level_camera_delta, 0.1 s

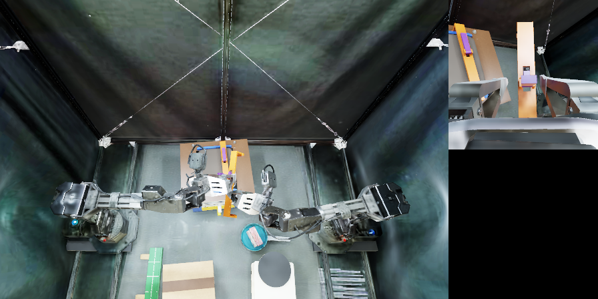R 39 880 277, -66 50 56, -65 -76 -10, 6. L 30 867 330, 63 51 59, 74 -62 -26, 42. Camera 1238, 2 90 45, 100 -2 0

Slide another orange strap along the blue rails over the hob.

R500500500500500500494 L502496495500502499501
